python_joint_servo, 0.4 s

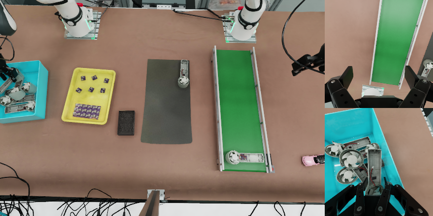R joints 64 -33 -114 -144 -72 161 19, 402 -830 68, 30 -10 -95, -17 -98 5, 55. L joints -2 2 -1 -87 3 86 -11, 551 508 466, -4 5 -100, 12 -99 -6, 89. Camera 885 23 1039, -32 0 -95, -2 100 1
right.servo_j([1.114, -0.567, -1.994, -2.509, -1.251, 2.805, 0.337])
right.gripper.move(0.055)
left.servo_j([-0.028, 0.038, -0.009, -1.520, 0.047, 1.499, -0.186])
left.gripper.move(0.089)

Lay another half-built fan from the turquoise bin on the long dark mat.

right.servo_j([1.129, -0.590, -2.008, -2.499, -1.271, 2.808, 0.350])
